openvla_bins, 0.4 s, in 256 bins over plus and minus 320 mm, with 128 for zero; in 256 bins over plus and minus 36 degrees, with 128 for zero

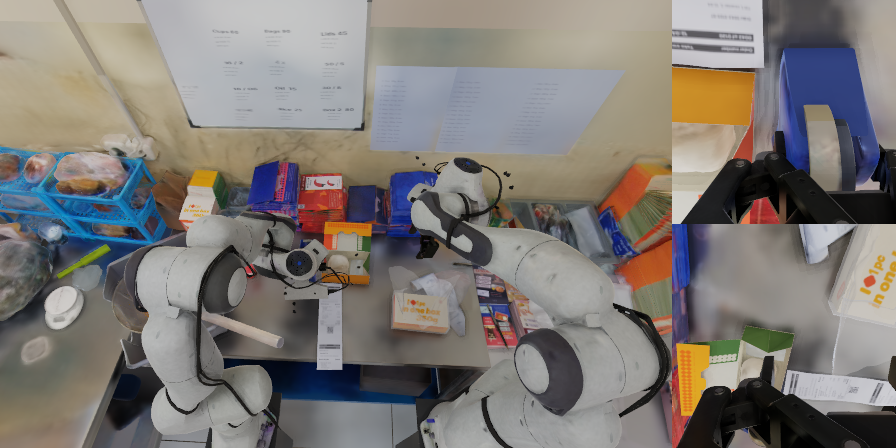R 240 65 1127, -19 58 79, 13 81 -57, 86. L -103 157 1318, -1 16 99, -100 3 -1, 58. Camera 1230, -1 -57 -82

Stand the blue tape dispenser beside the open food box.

128 128 128 128 128 128 247 128 128 128 129 128 128 242
